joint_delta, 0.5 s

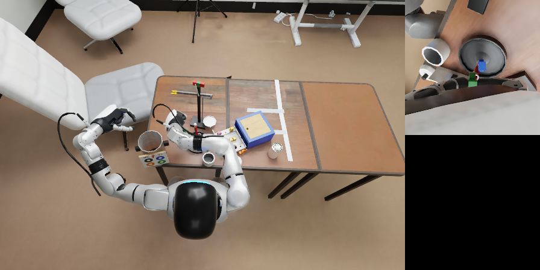R joints -88 1 86 22 -26 31 62, 354 76 140, -2 -46 -89, 80 53 -30, 11, tips -19 123 165, -20 144 169, -20 111 95, -39 113 88, -57 125 83. L joints -15 71 22 26 -7 -2 -72, 319 288 264, 4 -77 -64, 100 2 4, 25, tips 5 116 169, 5 154 172, 13 112 98, 34 115 95, 53 125 92. Camera -173 -20 1067, 49 1 -87, 4 -100 0

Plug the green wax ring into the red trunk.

R520487529479477519485497t500500500i500500500l500500500 L500500500500500500500505t500500500i500500500
